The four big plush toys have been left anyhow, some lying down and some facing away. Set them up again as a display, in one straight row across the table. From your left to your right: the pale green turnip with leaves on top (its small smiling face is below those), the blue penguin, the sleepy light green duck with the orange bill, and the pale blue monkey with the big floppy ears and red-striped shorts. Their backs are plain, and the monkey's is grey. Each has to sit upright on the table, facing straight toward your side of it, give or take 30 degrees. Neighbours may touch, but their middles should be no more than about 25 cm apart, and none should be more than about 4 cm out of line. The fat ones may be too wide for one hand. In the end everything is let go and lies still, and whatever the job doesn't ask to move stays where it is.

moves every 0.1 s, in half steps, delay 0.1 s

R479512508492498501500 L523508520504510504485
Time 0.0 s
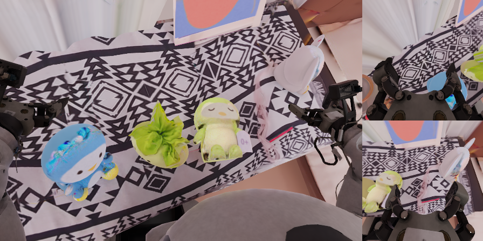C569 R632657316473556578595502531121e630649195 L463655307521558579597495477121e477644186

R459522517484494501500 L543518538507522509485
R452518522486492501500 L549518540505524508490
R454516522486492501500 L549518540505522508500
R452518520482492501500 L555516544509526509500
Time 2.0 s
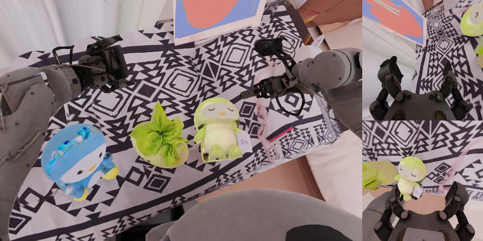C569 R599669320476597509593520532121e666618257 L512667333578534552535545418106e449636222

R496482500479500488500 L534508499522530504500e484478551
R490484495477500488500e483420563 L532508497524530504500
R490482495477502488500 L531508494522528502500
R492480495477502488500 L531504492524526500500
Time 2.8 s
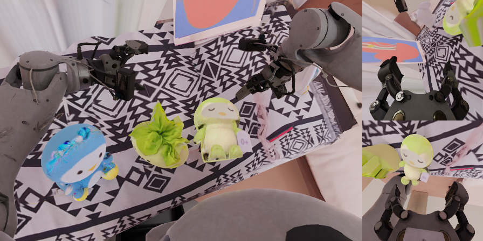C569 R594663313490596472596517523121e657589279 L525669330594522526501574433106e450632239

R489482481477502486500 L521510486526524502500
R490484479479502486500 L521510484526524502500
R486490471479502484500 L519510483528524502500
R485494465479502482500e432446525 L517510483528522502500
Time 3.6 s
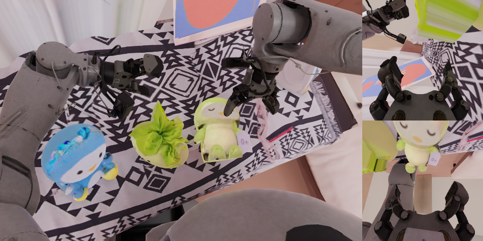C569 R586661298506583445599502514121e637573289 L533673323598519502483594472106e457631251

R481530462503500490500e471484506 L507510487522514504500e499488516
R485528463503498490500 L507510487518512501500e499486518
R492516479 L503508492508506503500
R491516481502498496500e480486502 L500508494508506503500
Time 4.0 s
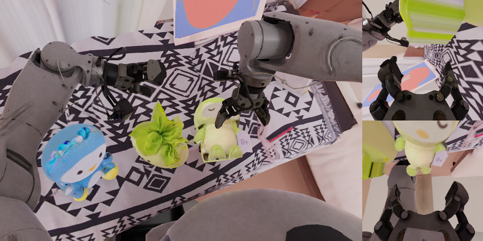C569 R583667292510584446599497514121e632571291 L534675321598520497480597485106e457630253

R487518483506498496500e474482502 L502506494510506503500
R493516485506498496500 L504506494508506501500
R495514488504500496500 L504504494508506501500
R497512490e480486500 L502504496506504500500e493488509
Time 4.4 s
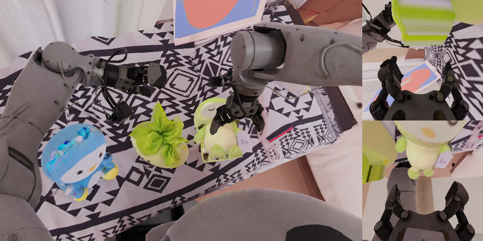C569 R581670289512585449599495514121e629570291 L535676320598521495479597491106e458630254

R493510489502498500500e476482500 L502502496506504500500e491486509
R500508496504498496500 L498508496506504504500
R499506492 L500506498
R497508492502498498500 L500504498504502500500
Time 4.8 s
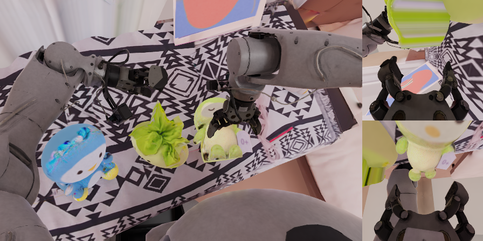C569 R580672287513586451599493514121e626568291 L535676319597522493477597497106e457628255

R497510492e480486500 L500502496
R496504494e480484500
R504500500 Le496492504
Le496492504
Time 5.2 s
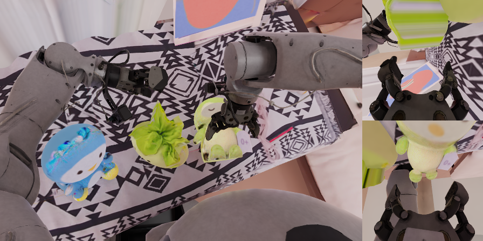C569 R579673286513586451599493514121e624567291 L535677319597522493478597498106e457628256

hold
hold
hold
hold
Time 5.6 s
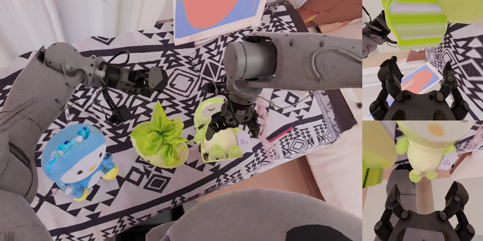C569 R579673286514586452599493514121e623567291 L535677319597523492477597498106e457627256

hold
hold
hold
R505522486504502500500
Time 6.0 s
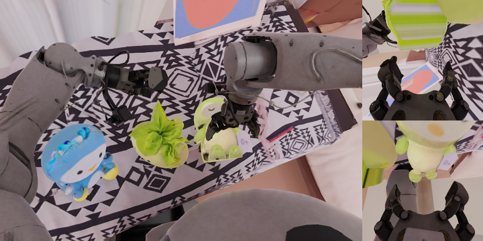C569 R579673286514586452599493514121e624567291 L535677319597522492477597498106e457627256

R508540475
R509536467500502502500
R506530474
R504526480e486500503
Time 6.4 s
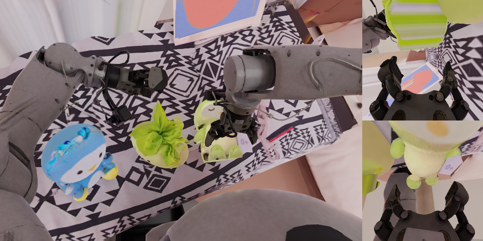C569 R581680282513588454599492513121e625570292 L535677319597522492477597498106e457627256

R503524482e476494502
R509520491
R505514492
R501510492
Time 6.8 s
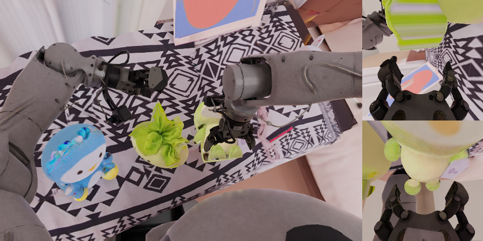C569 R581684280512588454599493513121e623570292 L535677319597522492477597498106e457627256

R501510492e482494501
R501510492e478492500
R504510496
R502510494
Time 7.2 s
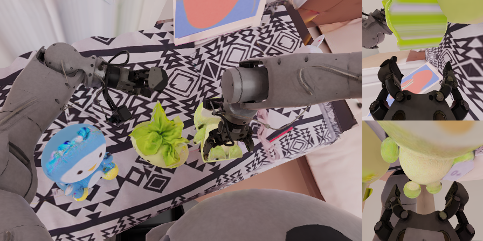C569 R582686278512588454599493513121e621569292 L535677319597522492477597498106e457627256

R503510492
R501506492
R500502496e488496499
Re490494499
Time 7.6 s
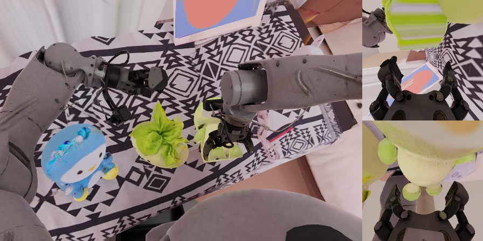C569 R582687277512588454599493513121e621570292 L535677319597522492477597498106e457627256

hold
hold
hold
hold
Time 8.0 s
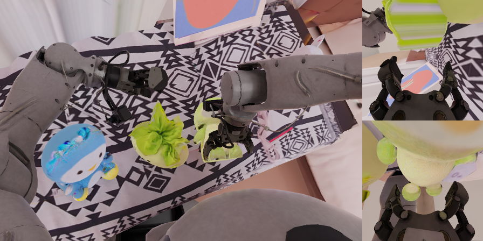C569 R582687277513588454599493513121e620569292 L535677319597522492477597498106e457627256

R498500500500500500460
R500500500500500500460
R500500500500500500460
R498502500500500500460
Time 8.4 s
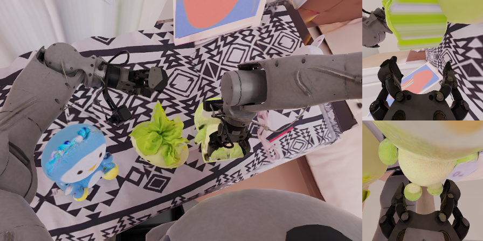C569 R582687277513588454599493513094e620569292 L535677319597522492477597498106e457627256

R500502500500500500460
R500502500500500500460
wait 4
R502468520508498503490
R505438542518496505490
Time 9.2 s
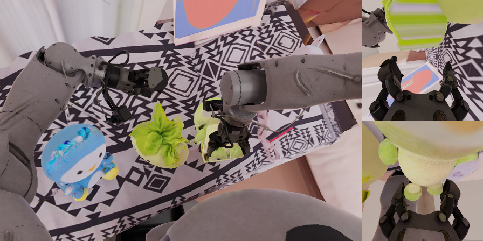C569 R582686278513588454599493513094e620568292 L535677319597522492477597498106e457627256

R507454567528496506490
R510486575531496508460
R508500549522498506460
R512502549524498506460
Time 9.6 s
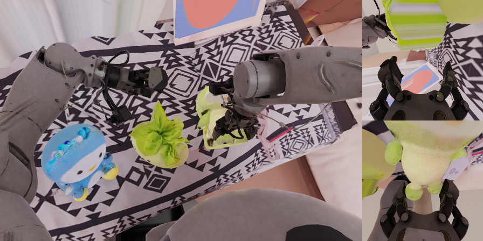C569 R583681290509595471599495516089e625560289 L535677319597522492477597498106e457627256

R517506562531494508460
R515500543520498506460
R515502537520498504490
R518508556532494507490
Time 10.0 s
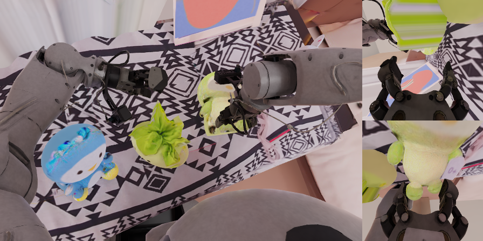C569 R585682300505599489598497518086e629559288 L535677319597522492477597498106e457627256

R526512558535494509460
R528514554533494511460
R528518546533494511460
R531520543533496509460
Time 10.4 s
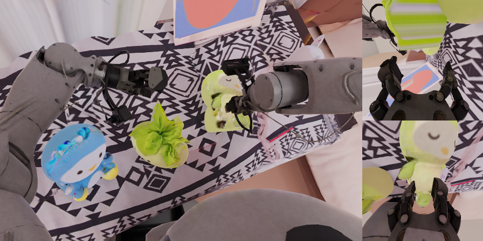C569 R589684314498599516597498523037e636560286 L535677319597522492477597498106e457627256

R536526531531496508470
R542532529534496507488
R548538522532498507500
R559548513528498504500
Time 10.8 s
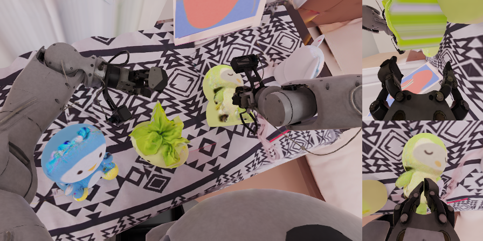C569 R592685323489591540596499528000e643564285 L535677319597522492477597498106e457627256

R500500500500500500505
R500500500500500500505
R472484528521486508505
R514508501504500500505
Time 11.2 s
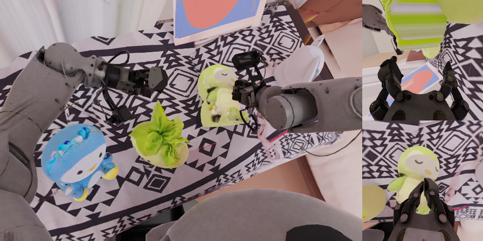C569 R591685328484584551595499532000e644565285 L535677319597522492477597498106e457627256

R504500496500502500505
R502498498500500500505
R502500498500500500505
R502500500500500500505
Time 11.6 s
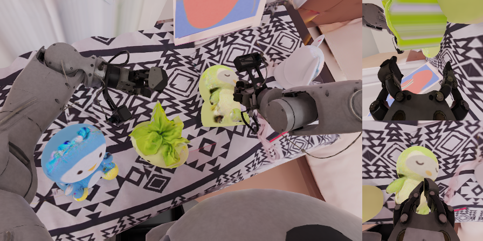C569 R592685328484584552595499532000e645566284 L535677319597522492477597498106e457627256

R502500500500500500505
R506474478489504493505
R509450459479508488505
R496446470477508486505
R492462477475510484505
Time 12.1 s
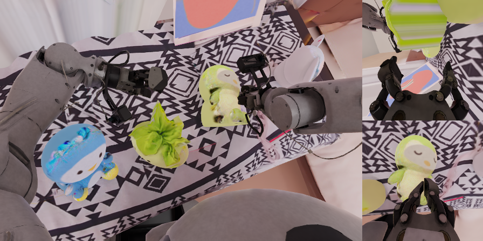C569 R595681322492590542596496527000e644560283 L535677319597522492477597498106e457627256

R487468481475512482505
R485470481477512482505
R481474484477512484505
R481478484475514484505
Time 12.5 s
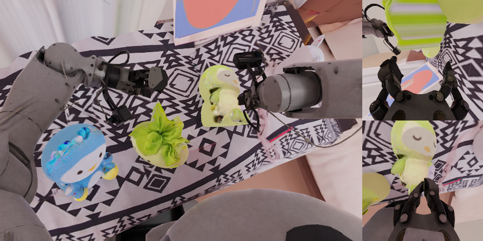C569 R594675315507597522598489519000e636554283 L535677319597522492477597498106e457627256

R481484492473514488505e427480510
R480490496473512492505e429486508
R494494506485506493505
R492498503480504496505
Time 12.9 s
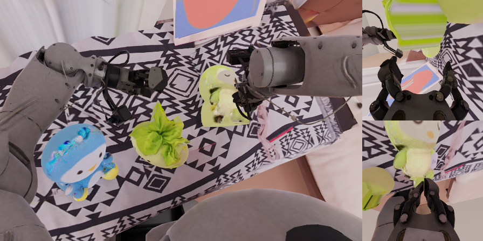C569 R591673312516599501598484512000e624551285 L535677319597522492477597498106e457627256

R491502493468506497505
R494502504482504497505
R496504504482504497505
R494502494470506498505
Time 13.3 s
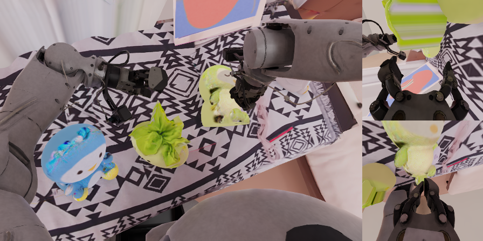C569 R589673311517597483598484511000e618554287 L535677319597522492477597498106e457627256

R496502502466506497505
R496502502464504497505
R496504504466504499505
R494504502466504499505
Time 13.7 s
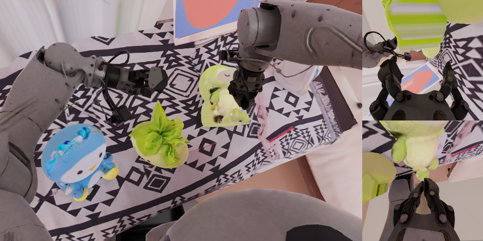C569 R588672310517589457598486511000e612562291 L535677319597522492477597498106e457627256

R498506504480502498505
R498508504496500498505
R498502500500498500505
R498500500500498500505
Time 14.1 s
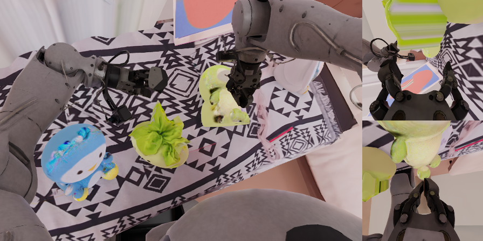C569 R588673310517583447599487511000e608570293 L535677319597522492477597498106e457627256

R500500500500500500505
R500500500500500500505
R502504498500500504540
R506508496497500508540
R507514491497500508540
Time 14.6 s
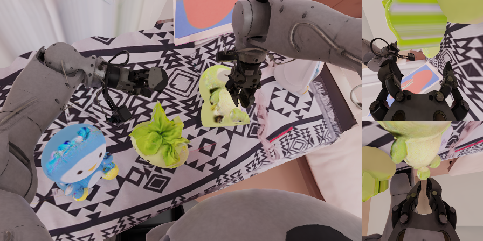C569 R588673310516583447599488511013e608570293 L535677319597522492477597498106e457627256

R505522484498500504531
R504526478498500502519
R504528478498500500508
R504524480e494504502
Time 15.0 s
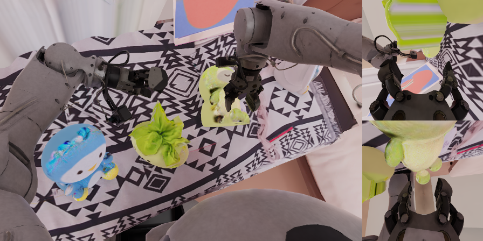C569 R590677307514583446599491512063e611571293 L535677319597522492477597498106e457627256

R501516488e492500499
R505512490
R503512490
R503512488
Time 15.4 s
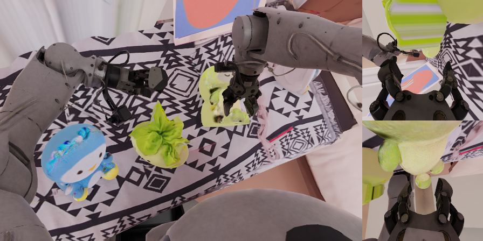C569 R590681305514583446599491512064e610572293 L535677319597522492477597498106e457627256

R503510492
R503510492
R503512492
R505512490
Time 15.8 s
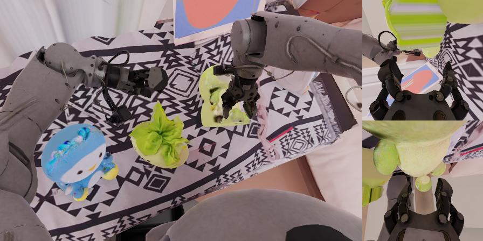C569 R590682304514583446599491512064e610573293 L535677319597522492477597498106e457627256

R504506494
R502502496
hold
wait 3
R502500500500500500460
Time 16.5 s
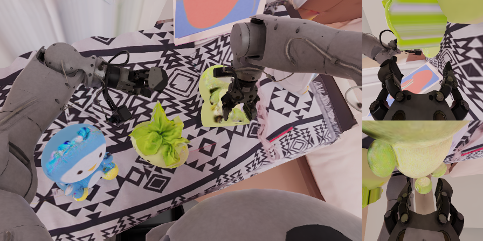C569 R590684303514583446599491512064e610573293 L535677319597522492477597498106e457627256

R500500500500500500460
R500500500500500500460
R500500500500500500460
R500500500500500500460
